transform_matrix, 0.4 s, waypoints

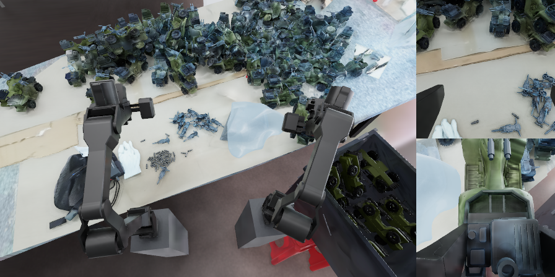R 230 -363 235, 47 -20 -86, -36 -93 1, 45. L 353 234 298, 78 1 -62, 1 -100 0, 86. Camera -137 2 882, 49 -3 -87, -10 -99 -2
right matrix: 0.805 -0.362 0.470 0.230 -0.305 -0.932 -0.196 -0.363 0.509 0.015 -0.861 0.235; gripper: 0.045
left matrix: 0.623 0.006 0.782 0.353 0.003 -1.000 0.005 0.234 0.782 -0.001 -0.623 0.298; gripper: 0.086

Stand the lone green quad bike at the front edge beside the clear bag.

right matrix: 0.853 -0.152 0.500 0.282 -0.127 -0.988 -0.083 -0.383 0.507 0.007 -0.862 0.138; gripper: 0.039
left matrix: 0.623 0.006 0.782 0.353 0.003 -1.000 0.005 0.234 0.782 0.000 -0.623 0.298
